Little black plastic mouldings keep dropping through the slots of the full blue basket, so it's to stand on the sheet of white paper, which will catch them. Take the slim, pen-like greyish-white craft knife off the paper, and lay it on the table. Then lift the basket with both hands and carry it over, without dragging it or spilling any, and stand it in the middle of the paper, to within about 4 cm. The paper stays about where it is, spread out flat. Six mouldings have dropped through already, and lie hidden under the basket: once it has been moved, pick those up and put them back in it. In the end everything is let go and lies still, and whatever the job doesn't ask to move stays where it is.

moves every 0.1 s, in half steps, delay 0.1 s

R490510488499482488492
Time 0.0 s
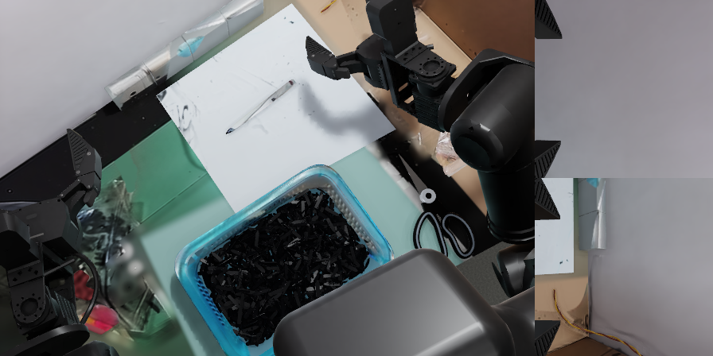C579 R527721358453560565581500559108e600712263 L424693304470530590595501531108e472718185

R478520477497466476492
R476524477498458470485
R472522476499454468488e557442608
R474526476498452465484e552428614
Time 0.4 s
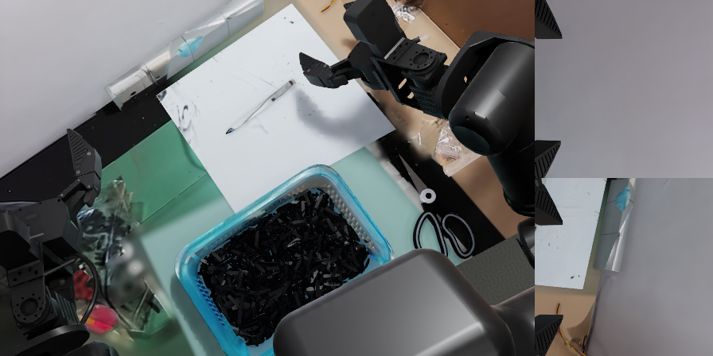C579 R521726351448571548559489580094e607705277 L424693304470530590595501531108e472718185

R477524479499454466488
R476524477499454466484
R474524476498452465488
R473524477499452466484e495392606
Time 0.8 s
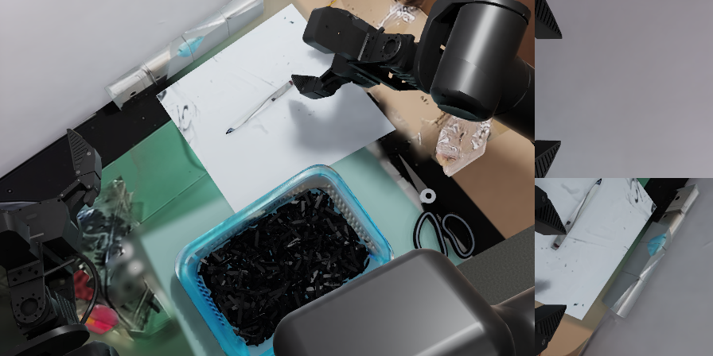C579 R516732345452582531529482594079e613692296 L424693304470530590595501531108e472718185

R476522481499454466488e480390596
R480524483499454466484
R476520485501452467488
R476524481499452466484
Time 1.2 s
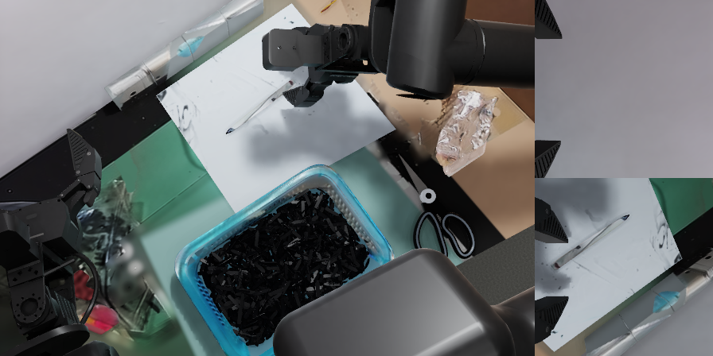C579 R510738338467594511486483598059e605670314 L424693304470530590595501531108e472718185

R472522479499452466488
R472522479501452467484
R472524479500452469489
R475522483499458470486
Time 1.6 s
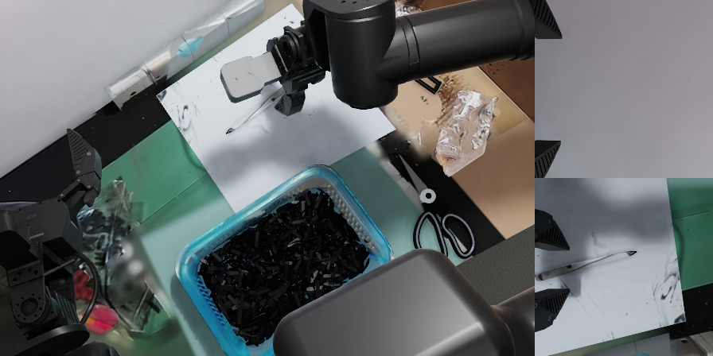C579 R505744332488599501451493587042e590658322 L424693304470530590595501531108e472718185

R478520486501462471490
R487510495501478485493
R496502503502492496500
R502500505
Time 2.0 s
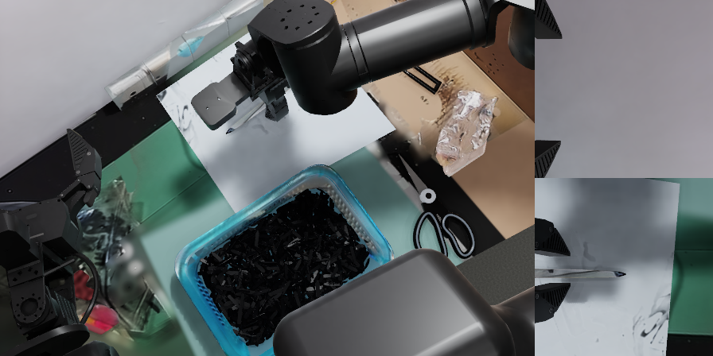C579 R502746330500600499436500577033e579652324 L424693304470530590595501531108e472718185

hold
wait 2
R498506504
R498510504
R499512502
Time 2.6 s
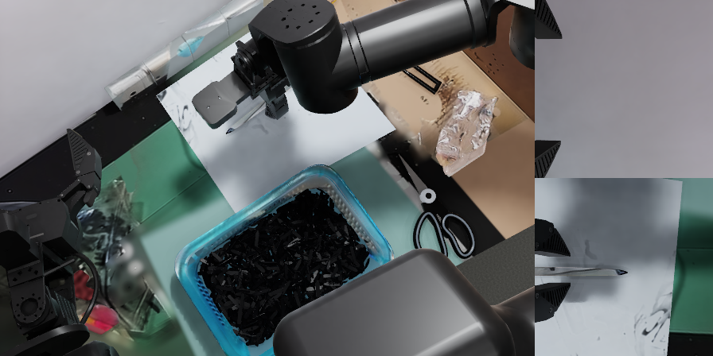C579 R502747331499600500436499577032e579652324 L424693304470530590595501531108e472718185

R497512501499500497493
R496514500499500497493
R496512498500500500495
R499514497
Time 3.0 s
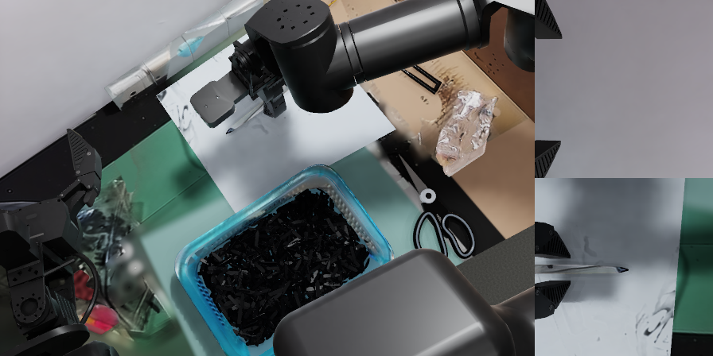C579 R501749331500600500436500577026e578653323 L424693304470530590595501531108e472718185

R501516498
R500514500
R500510500
R498508499
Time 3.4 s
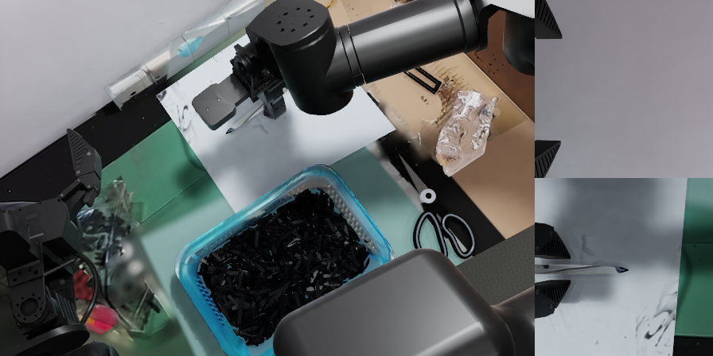C579 R502751331500600500436500577026e578655323 L424693304470530590595501531108e472718185

R499508497
R499508497
R499510497
R499510497
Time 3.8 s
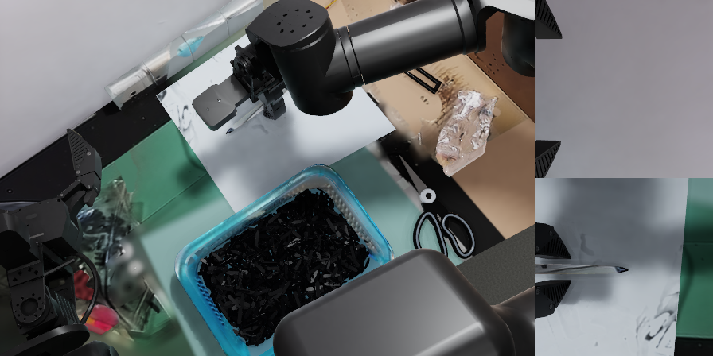C579 R502752331500600500436500577026e578655323 L424693304470530590595501531108e472718185

R500500500
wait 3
R500500500
R500496500
R500496500500500500474
R500498500500500500474
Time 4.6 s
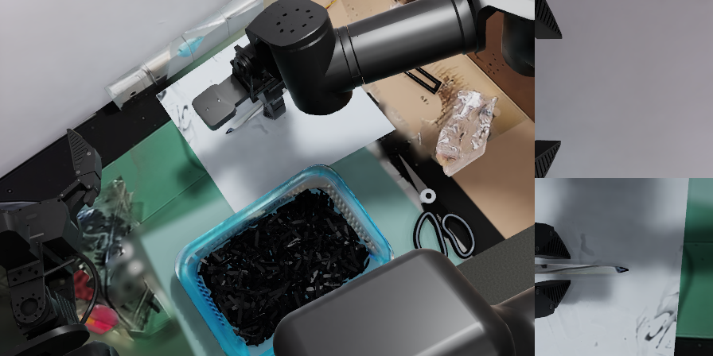C579 R501752331500600500436500577018e578655323 L424693304470530590595501531108e472718185

R500498500500500500483
R500498500500500500493
R500498500500500500493
R500500500500502500493
hold
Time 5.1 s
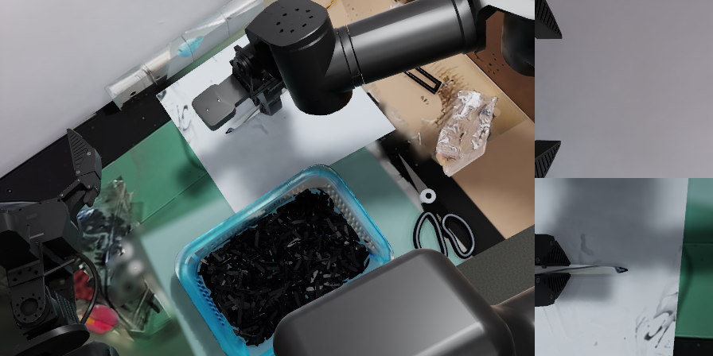C579 R502752332500600500436500577008e578655323 L424693304470530590595501531108e472718185

hold
hold
R507474504
R516448508
R527446518502518501493
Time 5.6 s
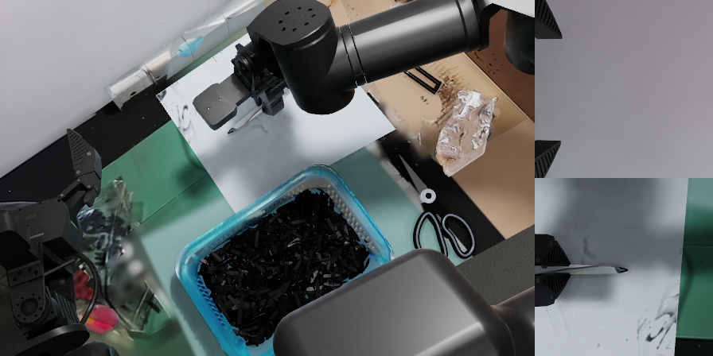C579 R503748332500600499437501577008e580654323 L424693304470530590595501531108e472718185

R536462523502538501493
R543482522499548502493
R545494521499554502493
R550502521500556500493
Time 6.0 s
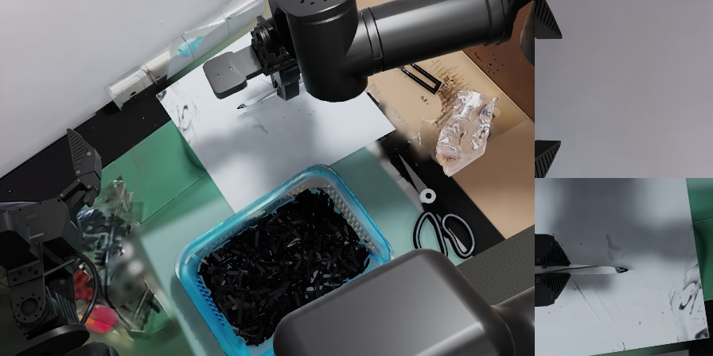C579 R512742337500600501465499594008e585654324 L424693304470530590595501531108e472718185

R549502518497556501493
R551504519497558501493
R553496532500560500493
R558492536500566500493
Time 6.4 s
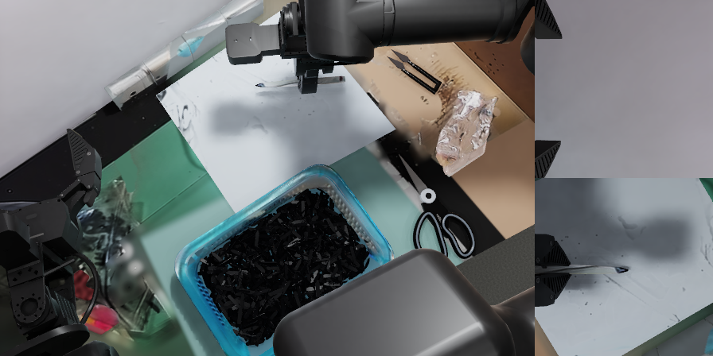C579 R521744340500600500499500600008e588657323 L424693304470530590595501531108e472718185

R564492537500572500493e537496499
R567494536499574502493e547496497
R569498536497576501493e556490495
R575502538499574497493
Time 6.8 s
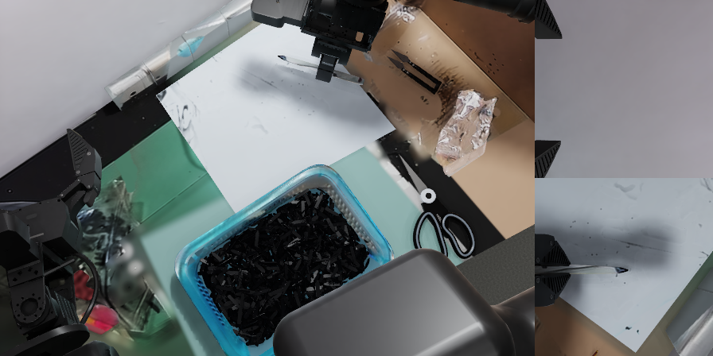C579 R531743345498600500542501591008e595655322 L424693304470530590595501531108e472718185

R571504536500564496493
R556512527499556497493
R549518523500554500493
R544534516500532500493
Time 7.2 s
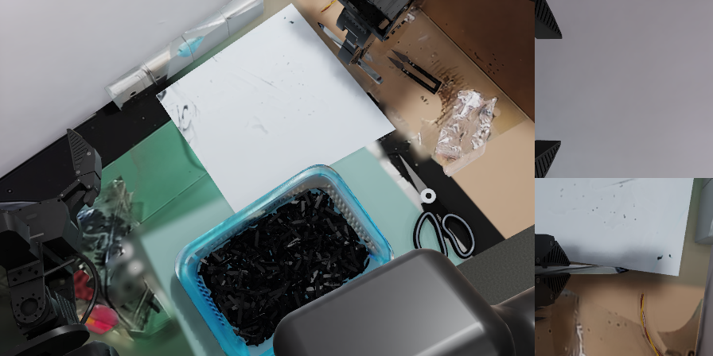C579 R542744352499600501577500564008e604654321 L424693304470530590595501531108e472718185

R537548510498508499493
R521540504
R509528500
R501514498
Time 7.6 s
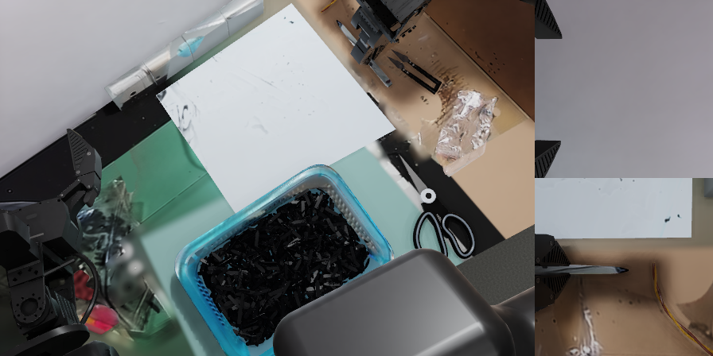C579 R546751353499600500579500561008e607656319 L424693304470530590595501531108e472718185

R501506498
hold
hold
hold
